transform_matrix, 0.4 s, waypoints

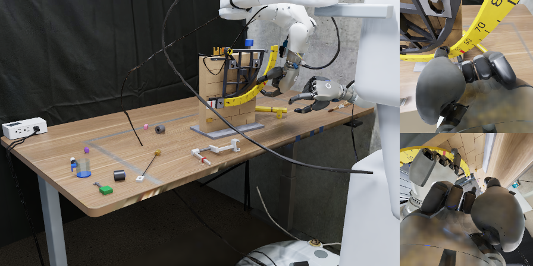R 287 -79 119, 86 29 -41, -15 -64 -76, 31, tips -81 -143 223, -79 -183 224, -38 -138 130, -17 -140 127, 0 -149 119. L 441 -72 168, 97 12 -22, -10 -62 -78, 26, tips -54 153 218, -56 190 220, -22 149 125, -2 151 121, 15 158 110. Camera -520 1135 496, 69 -64 -32, -68 -73 0
right matrix: 0.485 -0.146 0.862 0.287 -0.713 -0.637 0.294 -0.079 0.506 -0.757 -0.413 0.119; gripper: 0.031; thumb: -0.081 -0.143 0.223; index: -0.079 -0.183 0.224; middle: -0.038 -0.138 0.130; ring: -0.017 -0.140 0.127; little: 0.000 -0.149 0.119
left matrix: 0.230 -0.098 0.968 0.441 -0.775 -0.620 0.122 -0.072 0.588 -0.779 -0.218 0.168; gripper: 0.026; thumb: -0.054 0.153 0.218; index: -0.056 0.190 0.220; middle: -0.022 0.149 0.125; ring: -0.002 0.151 0.121; little: 0.015 0.158 0.110

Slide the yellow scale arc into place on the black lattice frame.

right matrix: 0.486 -0.146 0.861 0.287 -0.713 -0.637 0.295 -0.078 0.506 -0.757 -0.414 0.118; gripper: 0.030; index: -0.079 -0.183 0.225
left matrix: 0.230 -0.098 0.968 0.448 -0.776 -0.619 0.122 -0.070 0.588 -0.779 -0.218 0.167; gripper: 0.000; thumb: -0.055 0.152 0.218
